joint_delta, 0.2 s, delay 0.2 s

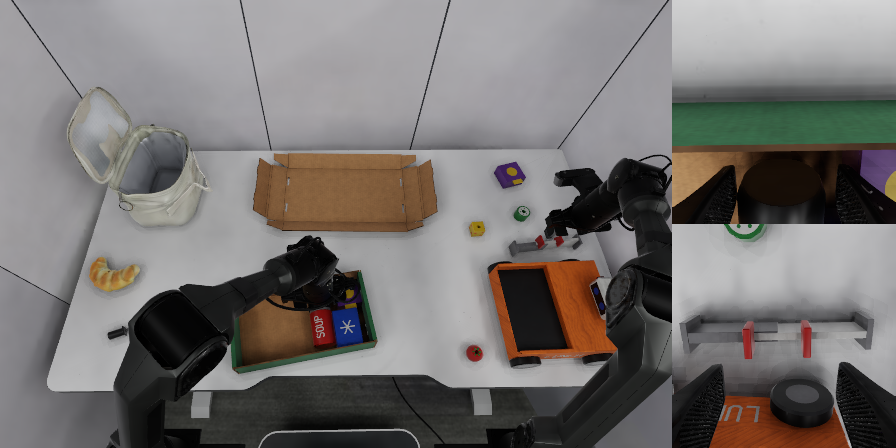R joints -22 120 -97 1 66 -30, 412 -471 99, 11 0 -99, 10 -99 1, 61. L joints -42 117 -76 1 51 -53, 285 48 28, 1 -1 -100, 19 -98 2, 55. Camera 10 19 856, 49 -1 -87, -1 -100 0

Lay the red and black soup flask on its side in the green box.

R500500500500500500499 L517440482495571520499
